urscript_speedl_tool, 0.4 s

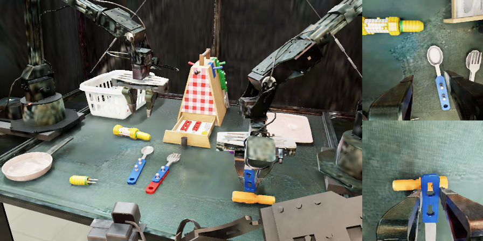R 144 363 529, -3 100 -6, -99 -2 15, 22. L -111 309 780, 3 99 12, 95 1 -33, 37. Camera 432, 0 40 92, 100 0 0

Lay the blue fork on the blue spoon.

speedl(in_tool([0.000, 0.000, 0.000, 0.00, 0.00, 0.00]), a=5) # right
rq_move(255) # right
speedl(in_tool([-0.087, 0.078, 0.027, 0.00, -0.10, 0.00]), a=5) # left
rq_move(102) # left
